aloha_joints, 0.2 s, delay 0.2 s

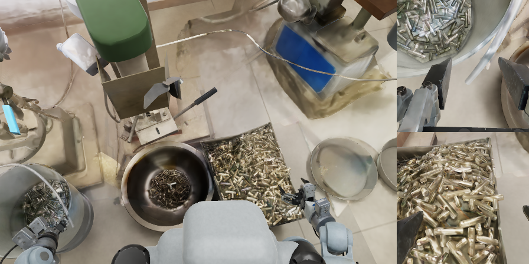R joints -121 69 70 134 28 -28 -29, 303 -335 380, 79 21 -58, 25 -97 -1, 101. L joints 160 -62 -106 -130 -113 35 -17, 167 563 421, 51 20 -84, 64 -73 22, 48. Camera 0 46 1542, 42 -1 -91, -3 -100 0
[2.795, -1.078, -1.856, -2.261, -1.967, 0.607, -0.297, 0.48, -2.118, 1.213, 1.217, 2.346, 0.485, -0.486, -0.507, 1.00]

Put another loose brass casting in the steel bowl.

[2.775, -0.947, -1.843, -2.110, -1.992, 0.604, -0.318, 0.48, -2.118, 1.213, 1.217, 2.346, 0.485, -0.486, -0.507, 1.00]
